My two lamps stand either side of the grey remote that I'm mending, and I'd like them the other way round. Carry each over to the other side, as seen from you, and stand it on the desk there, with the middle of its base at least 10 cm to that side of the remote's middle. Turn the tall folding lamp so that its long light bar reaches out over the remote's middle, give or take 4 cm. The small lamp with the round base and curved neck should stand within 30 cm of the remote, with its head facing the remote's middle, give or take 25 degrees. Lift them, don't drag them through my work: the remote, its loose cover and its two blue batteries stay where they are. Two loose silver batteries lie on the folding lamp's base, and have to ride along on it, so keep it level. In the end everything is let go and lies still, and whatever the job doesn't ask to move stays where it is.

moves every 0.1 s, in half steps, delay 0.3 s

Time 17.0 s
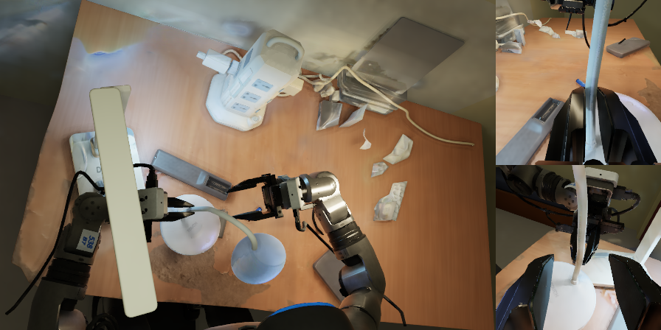C564 R554672277405518475473493596041e620662248 L546686277599513507507500400009e493677230

L504496500
hold
hold
hold
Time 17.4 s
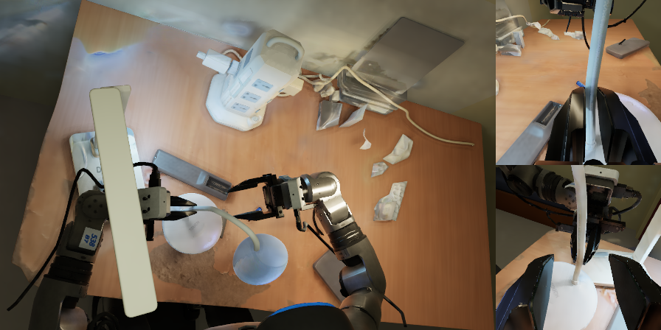C564 R554672277405518475473493596041e621662247 L547686277599514506506501400009e493677230

R488502497
R476504495
R447508487502498502500
R427514482
R431512483
R449510486
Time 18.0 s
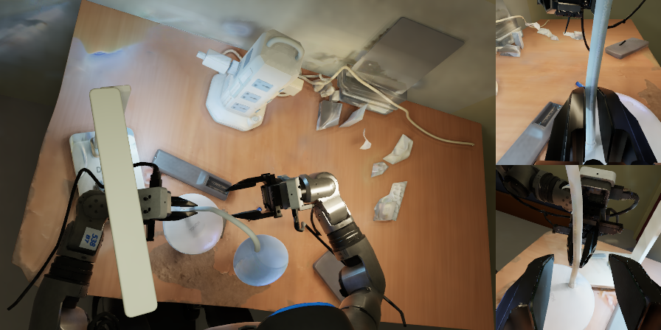C564 R552672277404517476475492596041e620662248 L547686277599514506505502400009e494677230

R472508491
R486504493
R492502494502498498460
R494502494502498500460
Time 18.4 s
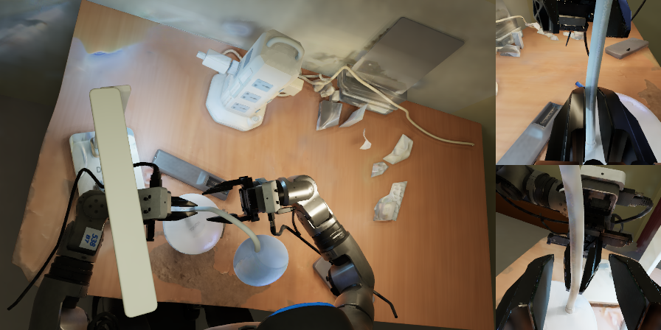C564 R541674275404516476475492596041e617665249 L547686277599514506505502400009e494677230

R494502494502498500473
R494500498500500500492
R494500498500500500492
R496500498500500500492
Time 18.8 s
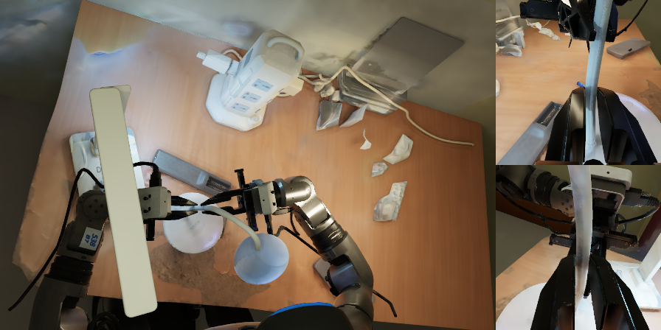C564 R541674274405517475474492596009e616665249 L547686277599514507506501400009e493677230

L502500498500502500534
L502500500500502500534
R500494498 L498502502498500500525
R500492498 L496508502496498502506
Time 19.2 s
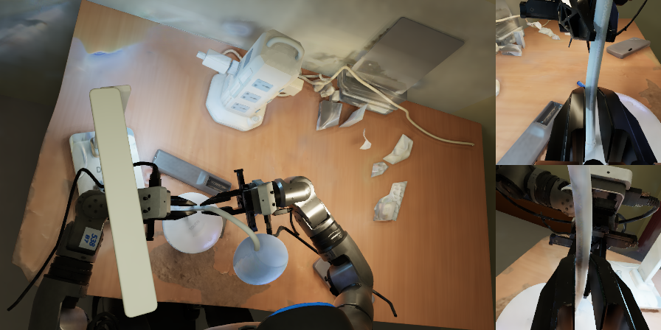C564 R541674274404517476474492596009e616665249 L547685277599514506506502400013e493677230

R500492500 L496508502
R500492500 L496506502
R500494500 L496504500
R504496508500504500492 L488502501
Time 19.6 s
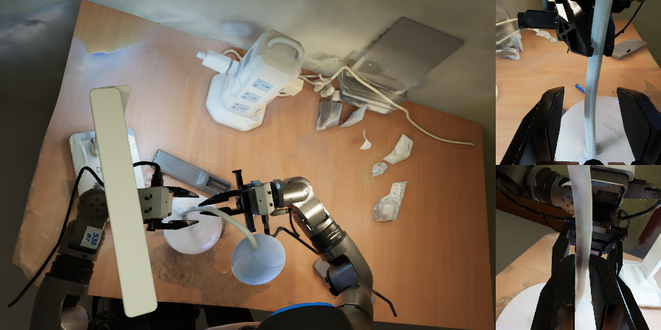C564 R541675274405518476474493596009e616665249 L548685277599513504504503400042e494677231

R509498514498508498492 L478500499
R523500527498522498492 L454494498506492500500
R534502534498532498492 L434488499514486497500
R550502546500546498492 L414478500528472499500
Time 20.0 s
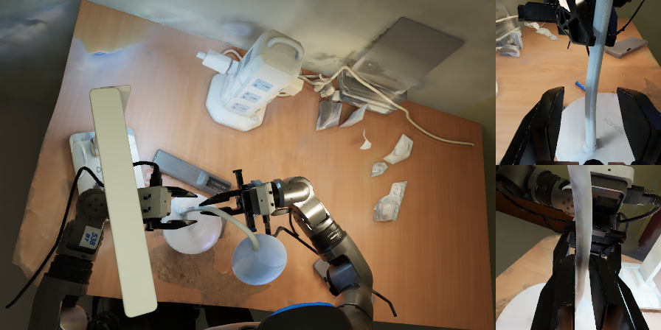C564 R541674274404517476475492596009e617665249 L546685277599514505505502400042e493676230

R557498553500554500492 L402468503540460500500e463480436
R565496559502560500492 L394462501552448507500e464478420
R567492561502562502492 L398454505561442513500
R569492561502562500492e522500453 L400446505563442519500
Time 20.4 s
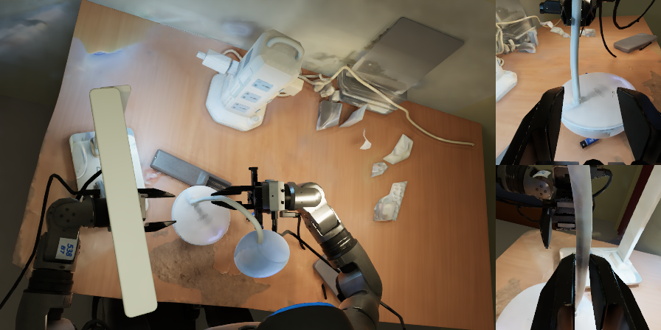C564 R547675282402518496495493600009e621664245 L535685276598514517516509402042e489675224

R571492561502564500492e516504457 L398446505563442529500
R573494560504564498492 L406428503566454537500
R573494560504564496492 L414412502566466543500
R573496554504562496492 L428390500567484551500
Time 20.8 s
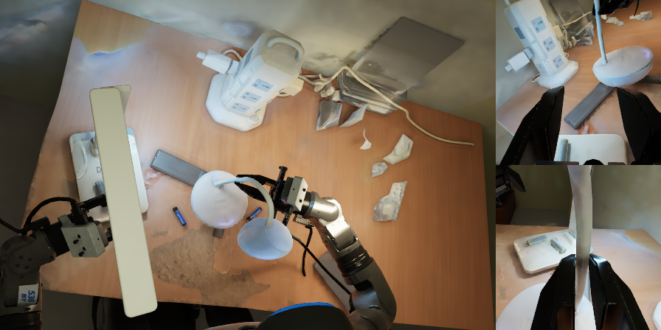C564 R558675294407518533532495595009e626663236 L517680277584511553546539420042e485672211

R575500550504564496492 L436378497567494555500
R576502546504564496492 L448378501567498557500
R578502544504564496492 L458384504567498555500
R578504538502562496492 L474408509556496549500
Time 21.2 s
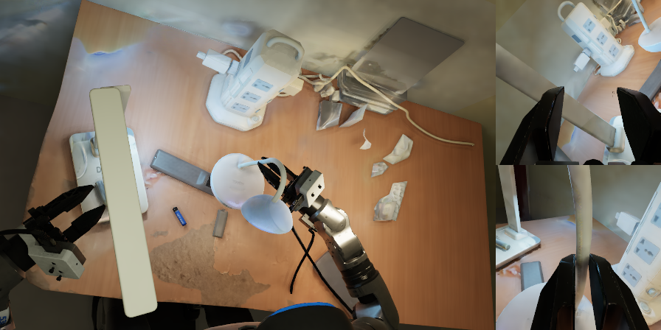C564 R573675307430518569569495572009e628664231 L501661278571505570539580455042e482667208

R578506534502562494492 L485436513548494546500
R578508532502564494492e478530499 L497470514530494533500
R578508532502564494492e470534505 L501488514519494525500
R574504530504562492492 L500500508509494514500
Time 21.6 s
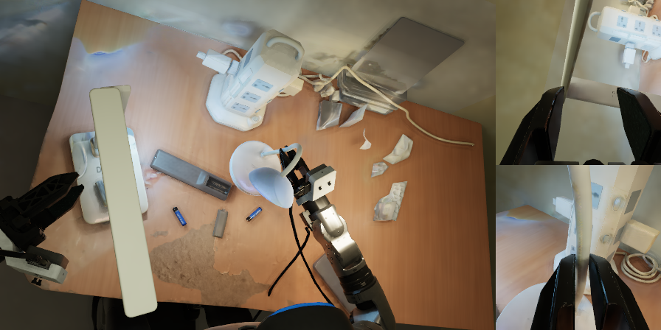C564 R585676315456519588589495545009e627666229 L496644281571499570515598487042e479663215

R576500530504562490492 L498502504504496508500
R567506525502554490492
R557506519502546492492
R543500514504532490492
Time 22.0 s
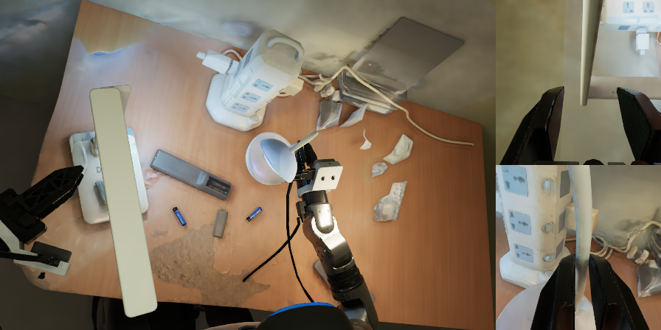C564 R601678322497519598600495504009e621671230 L497640283570499572502600499042e479662219

R528498509504522492492
R518492505504512492492
R508492502504504492492
R504488502504502492492
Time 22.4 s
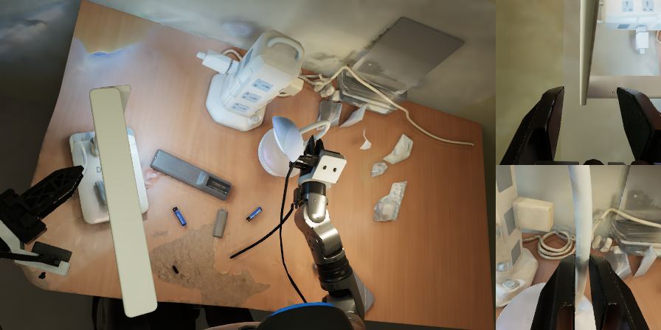C564 R609680325518520596598494483009e617674234 L497641283569499572501600499042e479662219

R504488502504500492492
R504488502504500492492
R502488502504500494492
R502490502504500494492
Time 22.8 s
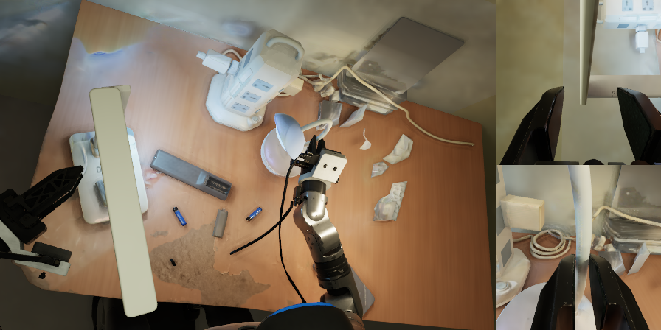C564 R610680325520521596598493481009e617674234 L496640283569500572501600500042e479662219

R500492500
R500494500
hold
hold
